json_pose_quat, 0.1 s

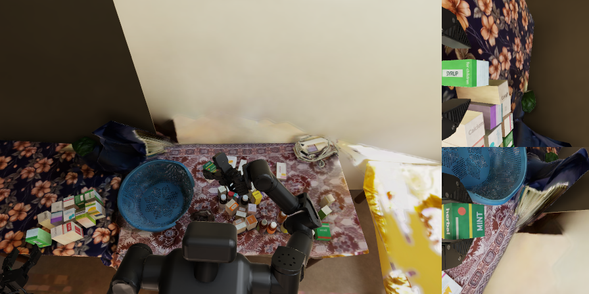R 480 38 254, 54 55 -64, 71 -70 0, 43. L 102 800 138, 88 29 -38, 31 -95 0, 73. Camera -114 -42 1305, 57 3 -82, 6 -100 1
{"right": {"position": [0.480, 0.038, 0.254], "rotation": [0.166, -0.835, -0.349, -0.392], "gripper": 0.043}, "left": {"position": [0.102, 0.800, 0.138], "rotation": [0.089, -0.819, -0.129, -0.551], "gripper": 0.073}}

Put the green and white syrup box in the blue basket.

{"right": {"position": [0.474, 0.076, 0.256], "rotation": [0.177, -0.822, -0.380, -0.385], "gripper": 0.000}, "left": {"rotation": [0.089, -0.819, -0.129, -0.552]}}
